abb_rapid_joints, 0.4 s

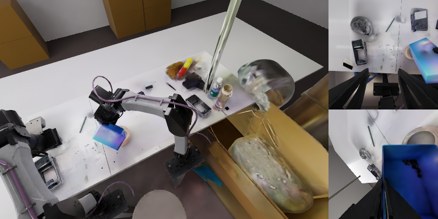R joints 39 96 85 -45 -13 85, 310 72 219, 27 52 -81, -59 -58 -56, 5. L joints 11 74 89 -83 5 9, 259 266 296, 39 -1 -92, 1 -100 2, 60. Camera -167 -14 873, 49 -28 -82, -50 -87 0
T_ROB_R: MoveAbsJ [39.1,96.4,84.9,-45.5,-13.4,85.2], vmax, fine, tool0;
T_ROB_R: g_MoveTo 4.5;
T_ROB_L: MoveAbsJ [11.2,74.4,89.0,-82.6,4.9,8.8], vmax, fine, tool0;
T_ROB_L: g_MoveTo 60.0;

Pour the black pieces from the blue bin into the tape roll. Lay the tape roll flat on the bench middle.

T_ROB_R: MoveAbsJ [40.2,97.3,85.7,-40.4,-17.2,87.9], vmax, fine, tool0;
T_ROB_R: g_MoveTo 0.0;
T_ROB_L: MoveAbsJ [13.1,73.2,90.6,-79.8,6.8,10.9], vmax, fine, tool0;
T_ROB_L: g_MoveTo 59.8;
